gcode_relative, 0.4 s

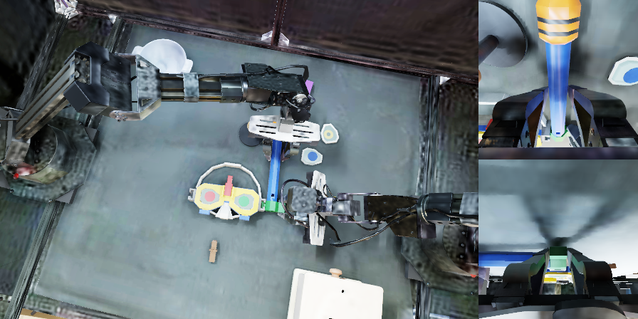R 0 -96 20, -6 72 -69, -100 -9 -1, 21. L 116 -58 24, -27 -1 -96, 9 -100 -1, 21. Camera -101 -10 727, 26 5 -96, 21 -98 1

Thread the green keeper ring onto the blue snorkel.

T1 G91 G1 X-1.1 Y1.3 Z1.1 A0.0 B0.0 C0.0 S0.0
T2 G91 G1 X10.9 Y1.3 Z-0.2 A0.2 B-0.2 C1.0 S0.0
